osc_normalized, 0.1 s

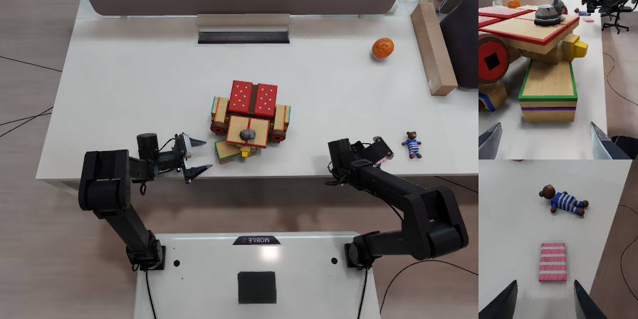R 292 -381 52, 41 -77 -50, -89 -46 -1, 53. L 314 157 41, 26 -93 -26, -96 -27 1, 82. Camera -42 57 907, 36 -1 -93, -1 -100 1

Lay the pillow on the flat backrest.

[0.003, -0.014, -0.015, -0.007, 0.000, -0.014, -0.22, 0.000, 0.000, 0.000, 0.000, 0.000, 0.000, -0.87]
